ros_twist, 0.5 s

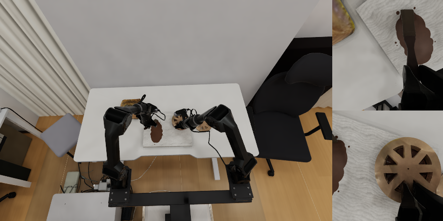R 345 -57 69, 40 13 -91, 31 -95 0, 14. L 316 175 127, -2 1 -100, -54 -84 0, 19. Camera -189 45 1166, 51 1 -86, -3 -100 -3

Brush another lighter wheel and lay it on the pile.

right_twist: {linear: {x: -0.001, y: -0.006, z: 0.019}, angular: {x: 0.00, y: -0.03, z: 0.01}}
right_gripper: {position: 0.029}
left_twist: {linear: {x: 0.000, y: 0.000, z: 0.000}, angular: {x: 0.00, y: 0.00, z: 0.00}}
left_gripper: {position: 0.000}
